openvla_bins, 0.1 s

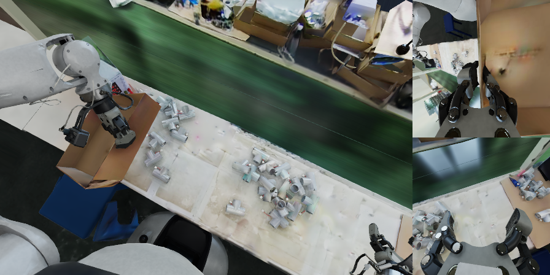R 561 312 646, 60 -34 73, 68 70 -23, 121. L -238 15 623, 26 81 52, -75 -17 64, 6. Camera 916, 0 -30 -95

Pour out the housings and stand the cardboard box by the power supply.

128 128 128 128 128 128 255 124 128 131 128 125 129 0
